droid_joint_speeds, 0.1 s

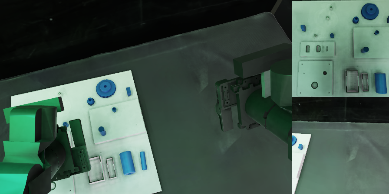R joints 1 72 71 -40 0 0, 340 -244 236, 76 1 -65, 2 -100 0, 73. L joints -21 95 89 -57 -8 -14, 346 132 182, 47 -3 -88, -8 -100 -1, 73. Camera 182 -7 757, 41 -11 -91, -31 -95 -2

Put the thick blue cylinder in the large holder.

[0.00, 0.00, 0.00, 0.00, 0.00, 0.00, 0.01, -0.24, 0.54, 0.43, -0.36, 0.08, -0.28, 0.01]
